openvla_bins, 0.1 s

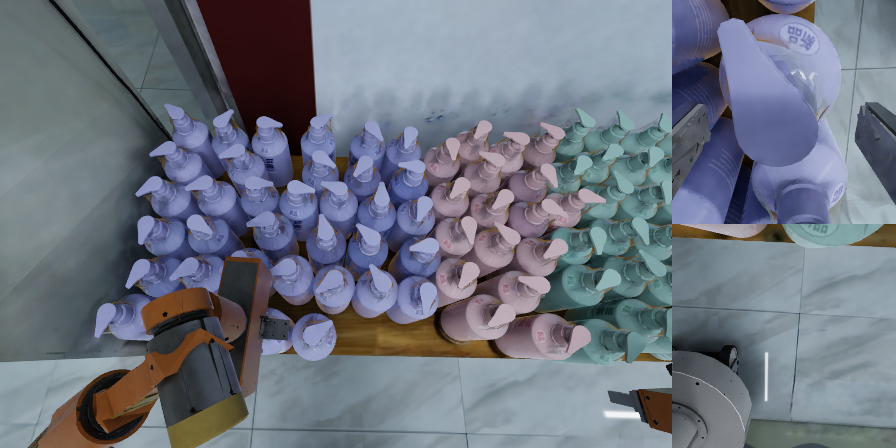R 464 257 468, -6 34 94, 100 0 7, 84. L -121 167 497, -2 36 93, -6 93 -36, 53. Camera 750, 2 -36 -93

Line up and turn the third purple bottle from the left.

128 128 128 128 128 128 255 109 128 121 127 141 162 159
